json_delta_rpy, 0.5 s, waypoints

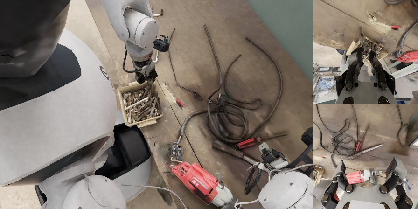R 460 -348 220, 55 14 -82, 26 -97 1, 120. L 257 79 96, 2 -18 -98, 46 -87 17, 16. Camera 145 -233 775, 14 30 -94, 91 -42 0

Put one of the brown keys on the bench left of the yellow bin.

{"left": {"position": {"x": -16.4, "y": -58.9, "z": -7.0}, "rotation": {"roll": -3.3, "pitch": -2.8, "yaw": 8.9}, "grip": 0.14}}
